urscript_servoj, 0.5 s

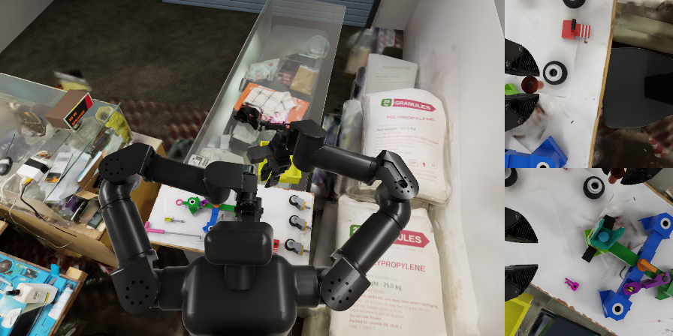R joints -115 -47 99 -116 -37 43 73, 407 -97 130, -10 24 -97, 93 38 0, 25. L joints -113 25 -94 -131 16 12 -82, 247 -27 114, 0 0 -100, 5 100 0, 21. Camera -159 -7 1091, 55 -3 -84, -2 -100 3
servoj([-2.0049, -0.8130, 1.7285, -2.0160, -0.6523, 0.7528, 1.2809]) # right
rq_move(194) # right
servoj([-1.9706, 0.4366, -1.6490, -2.2890, 0.2747, 0.2041, -1.4282]) # left
rq_move(204) # left

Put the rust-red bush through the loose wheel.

rq_move(193) # right
servoj([-1.9310, 0.3774, -1.6969, -2.2552, 0.2049, 0.1527, -1.3938]) # left
rq_move(255) # left
